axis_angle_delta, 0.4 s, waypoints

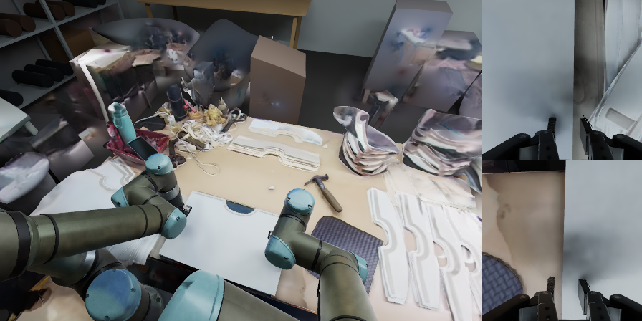R 314 -161 38, 0 0 -100, 5 100 0, 30. L 326 264 37, 0 0 -100, -1 100 0, 30. Camera -68 -112 866, 66 20 -72, 29 -96 0

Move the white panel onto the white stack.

right position: 0.0 0.0 0.3; rotation: 0.00 1.00 0.08 0.2; gripper: 0.0
left position: 0.0 0.0 0.3; rotation: -0.28 0.89 0.35 0.3; gripper: 0.0
